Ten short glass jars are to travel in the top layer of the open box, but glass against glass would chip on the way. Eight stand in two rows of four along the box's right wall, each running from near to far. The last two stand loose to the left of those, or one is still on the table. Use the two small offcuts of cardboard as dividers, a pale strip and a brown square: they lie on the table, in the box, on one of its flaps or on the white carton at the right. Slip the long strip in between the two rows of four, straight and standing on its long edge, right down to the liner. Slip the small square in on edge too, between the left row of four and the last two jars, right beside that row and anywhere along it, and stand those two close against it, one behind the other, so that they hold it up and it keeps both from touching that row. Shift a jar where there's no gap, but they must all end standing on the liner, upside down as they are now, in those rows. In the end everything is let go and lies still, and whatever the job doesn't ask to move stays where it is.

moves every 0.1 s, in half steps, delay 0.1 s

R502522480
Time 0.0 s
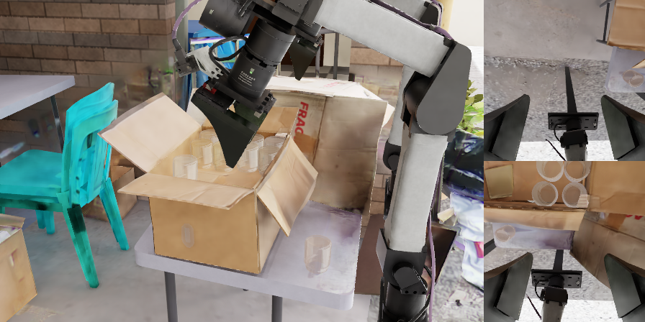C523 R532574568455589510524501597087 L496575438454588514525498597087

R504544459500498498500
R507556445500498498500
R503548443504502504500
R499544450507506507500
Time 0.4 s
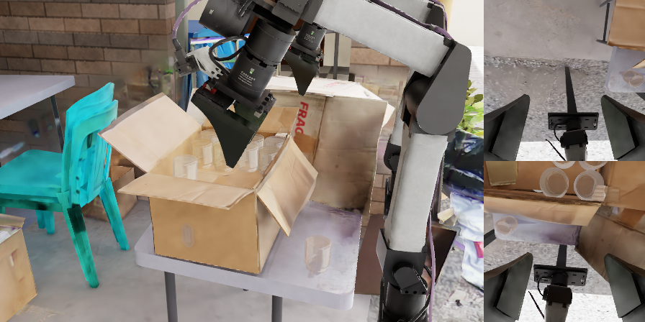C523 R534583560460592505520503598087 L496575438454588514525498597087

R497544452507508507500
R496548454507508509495
R494550454507508509495
R494548454507508509500
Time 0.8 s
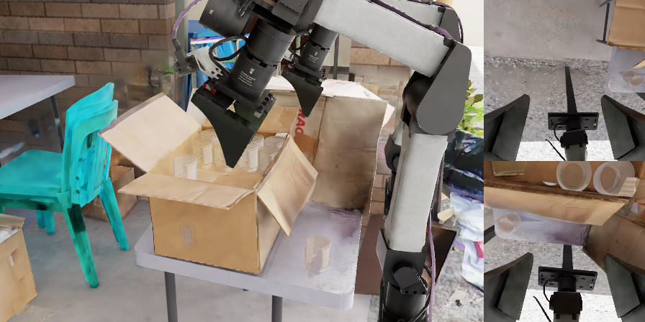C523 R535593550461592506517501599084 L496575438454588514525498597087

R492546455507510511500
R491548453507510513500
R494548454505510514500
R492548455506510516500
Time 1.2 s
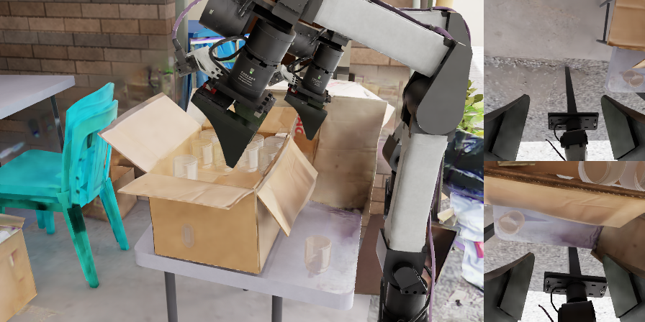C523 R537604540462592507515499599083 L496575438454588514525498597087

R489548453506512516500
R489548453504512516500
R487548451504512518495
R487548453504512520495
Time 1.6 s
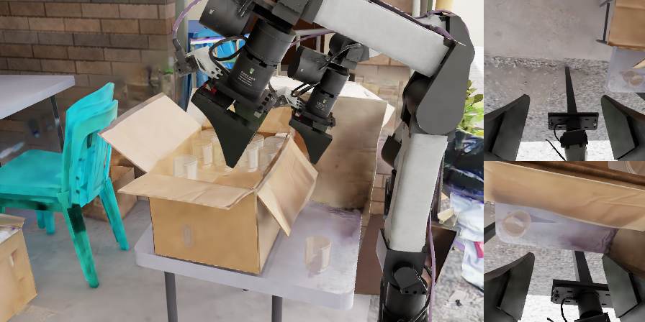C523 R538615531461592508513497599082 L496575438454588514525498597087

R487548451502510520500
R485548451502510520500
R483552449500510520500
R483554447500510520500
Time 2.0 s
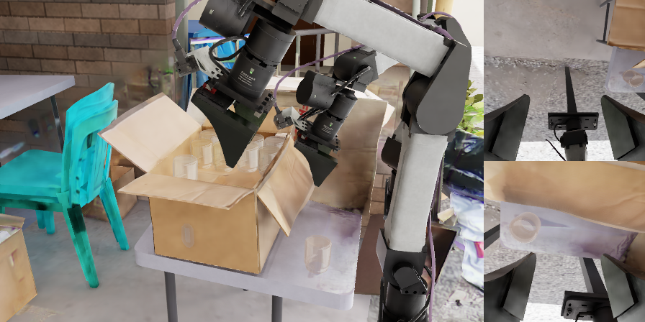C523 R539625520456589508512496599079 L496575438454588514525498597087

R485558447500510518500
R483556447500508518500
R481552450500508520500
R481534466500510518500
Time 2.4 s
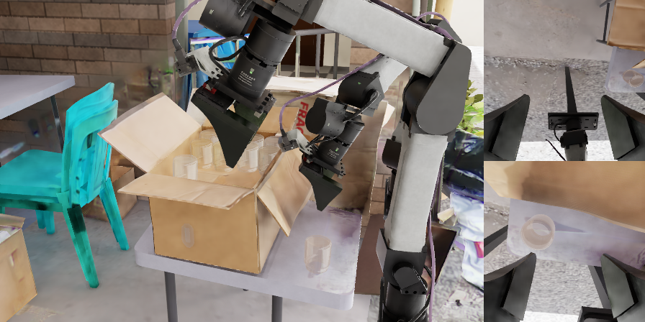C523 R540634512453588508510496599079 L496575438454588514525498597087

R481528472498510518500
R482522476498510516500
R488526477499506514500
R490524481501506512500
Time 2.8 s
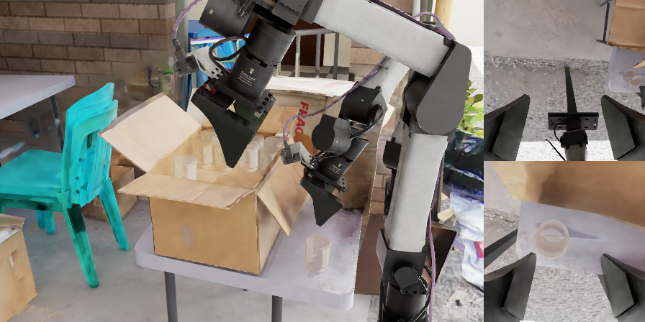C523 R539640507448585507511498599079 L496575438454588514525498597087

R490520485501506510500
R489514489501506510500
R491514493501506510500
R493514495501506508500
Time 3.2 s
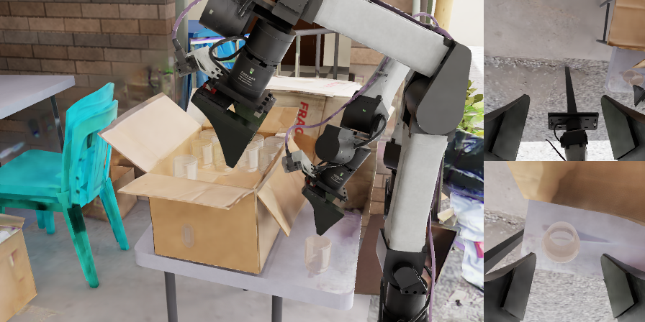C523 R539643503446584506510500599079 L496575438454588514525498597087

R495516494503506508500
R496514496503506508500
R496510500505504508500
R494506505505506506500
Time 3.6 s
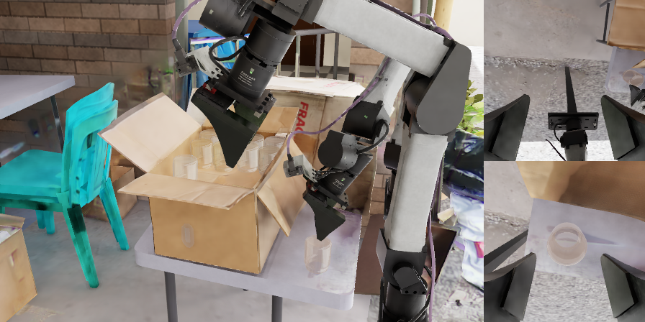C523 R539645501445583505510501599079 L496575438454588514525498597087

R493504507505506506500
R495504509504506504500
R495502509504504504500
R495502509504504504500
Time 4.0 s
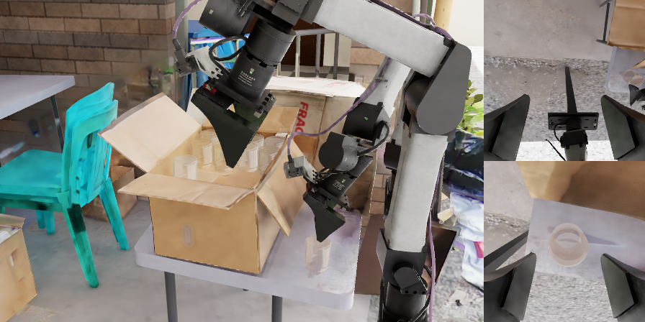C523 R539645501444583505511501599079 L496575438454588514525498597087

R497502506502504504500
R499502506
R500500504
hold
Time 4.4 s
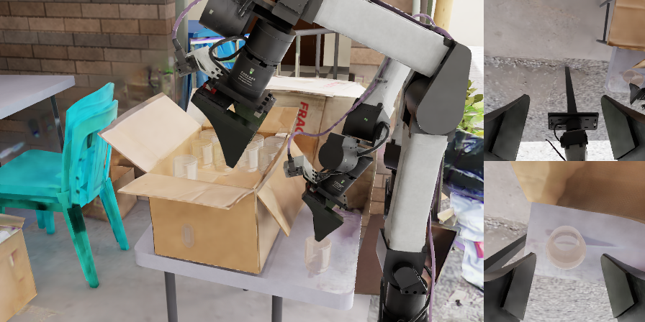C523 R538646502443582507513500599079 L496575438454588514525498597087

hold
hold
R502514496
R501526492
R501540492
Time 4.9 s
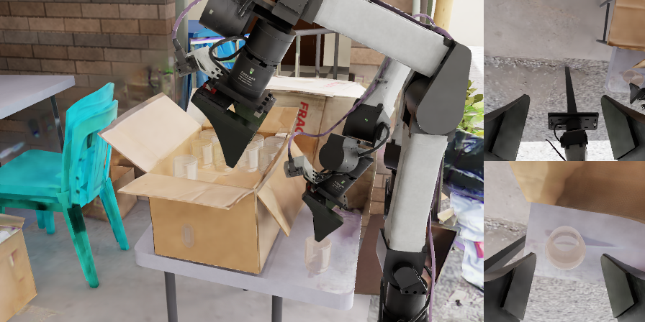C523 R538646502443582508513500599079 L496575438454588514525498597087

R499540492
R495528492
R491520491
R491518493
